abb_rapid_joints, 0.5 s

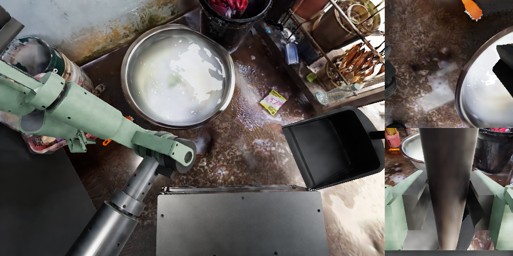R joints 84 -51 -31 -88 109 104 -61, 387 -540 477, 45 80 -40, 87 -49 1, 29. L joints 10 108 -135 -102 81 143 -31, 397 452 401, -2 -3 -100, 100 3 -2, 75. Camera 312 200 896, 17 -8 -98, 0 -100 8
T_ROB_R: MoveAbsJ [83.5,-51.0,-30.9,-87.5,108.8,104.1,-60.8], vmax, fine, tool0;
T_ROB_R: g_MoveTo 29.0;
T_ROB_L: MoveAbsJ [9.9,108.2,-135.5,-102.4,81.4,143.5,-31.0], vmax, fine, tool0;
T_ROB_L: g_MoveTo 75.4;

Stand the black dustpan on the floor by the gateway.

T_ROB_R: MoveAbsJ [74.1,-50.4,-20.6,-76.9,114.5,123.5,-75.2], vmax, fine, tool0;
T_ROB_R: g_MoveTo 0.0;
